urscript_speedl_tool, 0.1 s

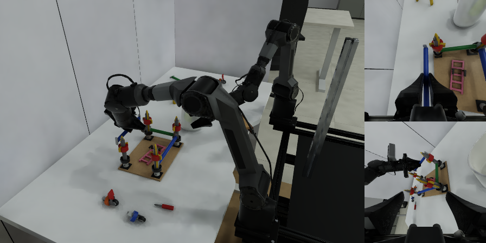R 40 528 827, -89 32 -31, 12 84 53, 99. L -185 539 789, -3 83 55, 90 27 -35, 12. Camera 643, 0 55 84, 100 0 0

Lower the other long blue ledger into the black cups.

speedl(in_tool([0.000, 0.000, 0.000, 0.00, 0.00, 0.00]), a=5) # right
rq_move(0) # right
speedl(in_tool([-0.023, 0.024, 0.048, 0.00, 0.00, 0.00]), a=5) # left
rq_move(255) # left
